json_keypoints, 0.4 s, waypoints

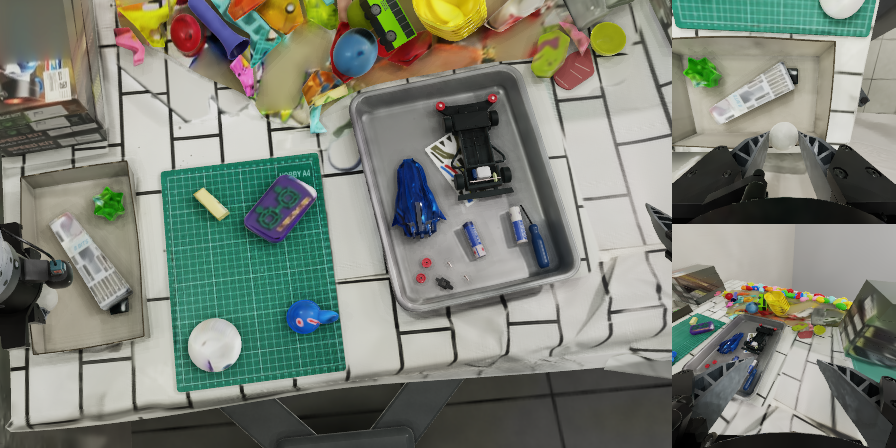R 356 -385 202, 74 34 -58, 40 -92 -2, 78. L 329 366 70, 1 0 -100, -100 -7 0, 34. Camera 155 14 997, 24 -2 -97, -9 -100 0
{"right": {"points": [266.8, -425.9, 271.6, 335.9, -340.3, 202.9, 375.2, -430.5, 200.5]}, "left": {"points": [328.5, 365.8, 190.0, 302.3, 363.7, 69.9, 355.8, 367.6, 70.2]}}

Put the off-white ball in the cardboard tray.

{"left": {"points": [328.2, 369.6, 166.8, 308.4, 368.0, 46.7, 350.0, 371.0, 47.0]}}
